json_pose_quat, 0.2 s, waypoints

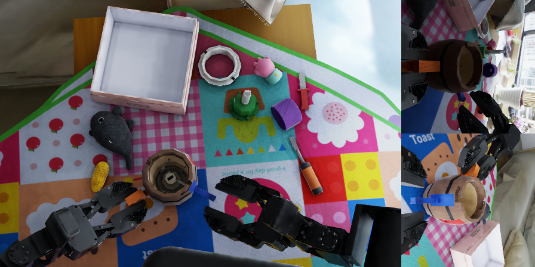R 261 -22 75, 44 74 -51, 86 -52 0, 37. L 276 129 67, 42 -78 -47, -88 -48 1, 16. Camera 144 16 1115, 23 -2 -97, -9 -100 0
{"right": {"position": [0.261, -0.022, 0.075], "rotation": [0.246, -0.756, -0.427, -0.431], "gripper": 0.037}, "left": {"position": [0.276, 0.129, 0.067], "rotation": [0.265, 0.739, -0.435, 0.442], "gripper": 0.016}}

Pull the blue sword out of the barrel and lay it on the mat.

{"right": {"position": [0.267, -0.015, 0.071], "rotation": [0.245, -0.755, -0.427, -0.433], "gripper": 0.036}, "left": {"position": [0.276, 0.128, 0.067], "rotation": [0.264, 0.739, -0.434, 0.442], "gripper": 0.000}}
